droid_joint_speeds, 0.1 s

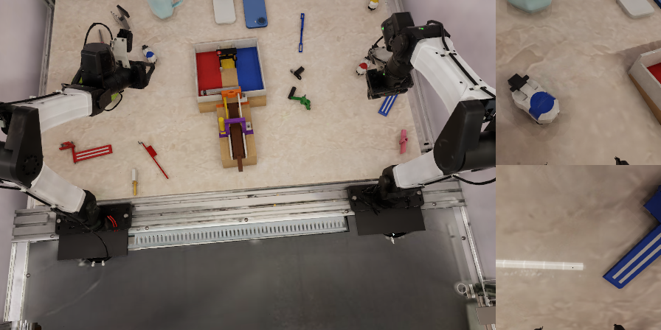R joints 3 86 64 -65 3 -3, 266 -396 99, 6 -5 -100, 10 -99 5, 42. L joints -16 97 46 14 12 -8, 416 245 78, 68 -42 -60, -34 -91 25, 44. Camera -143 -11 912, 28 -2 -96, -8 -100 0

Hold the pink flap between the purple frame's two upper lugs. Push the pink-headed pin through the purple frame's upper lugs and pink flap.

[-0.42, 0.04, 0.06, -0.32, 0.00, -0.07, 0.55, 0.11, 0.12, 0.26, -0.34, -0.38, -0.11, 0.53]
